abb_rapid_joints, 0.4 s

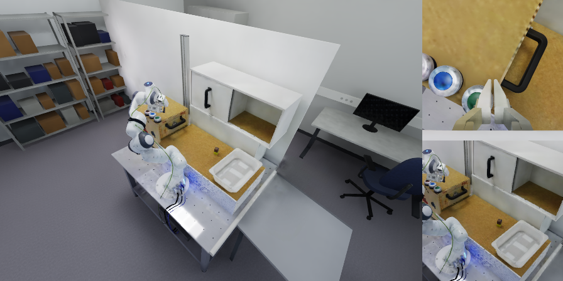R joints -10 -54 49 -114 36 97 53, 197 439 323, 35 17 -92, 48 -88 2, 4. Camera -615 -879 1257, 58 48 -66, 67 -74 6
MoveAbsJ [-10.0,-54.4,49.3,-114.1,35.6,97.2,52.9], vmax, fine, tool0;
g_MoveTo 3.8;

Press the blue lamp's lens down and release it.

MoveAbsJ [-11.5,-46.4,56.4,-105.6,36.6,98.4,49.4], vmax, fine, tool0;
g_MoveTo 3.0;
